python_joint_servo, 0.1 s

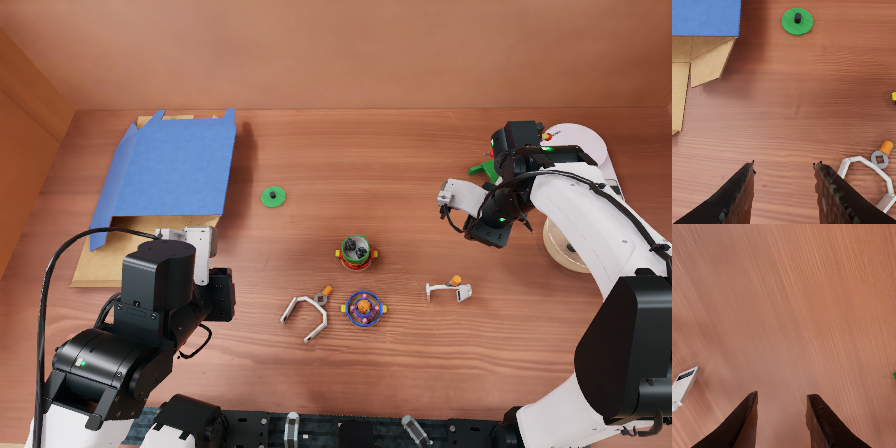R joints 3 104 78 -58 -7 -64, 355 -216 114, 11 12 -99, 92 -39 6, 27. L joints -14 44 45 -51 -8 -10, 226 223 208, 64 0 -77, 0 -100 0, 33. Camera 49 6 752, 44 5 -90, 3 -100 -4
right.servo_j([0.059, 1.813, 1.363, -1.012, -0.118, -1.125])
right.gripper.move(0.027)
left.servo_j([-0.240, 0.772, 0.779, -0.895, -0.144, -0.181])
left.gripper.move(0.033)

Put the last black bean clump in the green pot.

right.servo_j([-0.145, 1.771, 1.340, -0.990, -0.151, -0.982])
right.gripper.move(0.036)
